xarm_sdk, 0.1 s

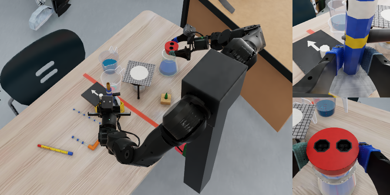R 334 -301 152, 81 46 -37, 49 -87 -1, 62. L 380 64 119, 63 -75 -21, -77 -64 -1, 22. Camera -186 544 1206, 35 -44 -83, -78 -63 1
right.set_servo_cartesian([334.4, -301.4, 152.3, -179.1, -68.3, 28.8])
right.set_gripper_position(569)
left.set_servo_cartesian([380.3, 64.0, 119.1, -177.4, -78.1, -52.8])
left.set_gripper_position(201)

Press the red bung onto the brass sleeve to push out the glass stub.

right.set_servo_cartesian([337.4, -300.5, 169.5, -178.1, -69.5, 27.9])
right.set_gripper_position(198)
left.set_servo_cartesian([381.9, 59.9, 127.5, -178.2, -80.1, -52.1])
left.set_gripper_position(0)
